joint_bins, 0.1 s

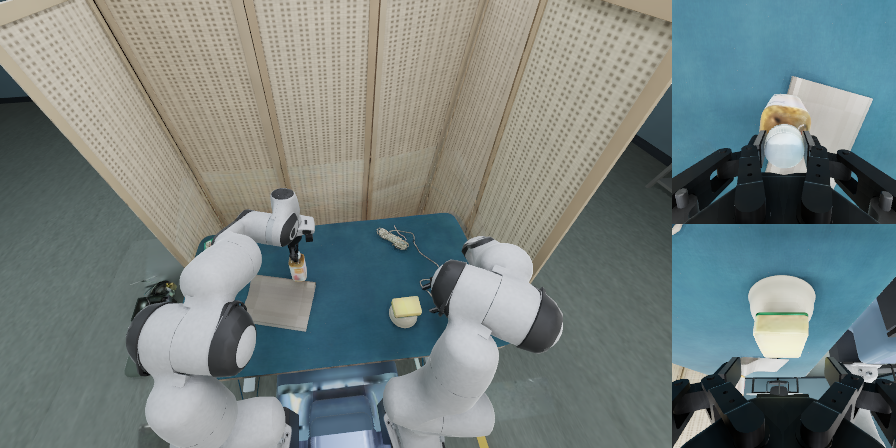R joints -12 14 -31 -134 41 98 -24, 347 -389 138, 0 79 -61, -100 1 0, 85. L joints 5 7 -20 -117 4 123 27, 549 110 238, -2 2 -100, -100 -1 2, 36. Camera -50 -19 1123, 64 -4 -77, -10 -100 -3

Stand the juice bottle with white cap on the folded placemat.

128 128 128 128 128 128 128 254 129 121 130 120 125 129 133 1
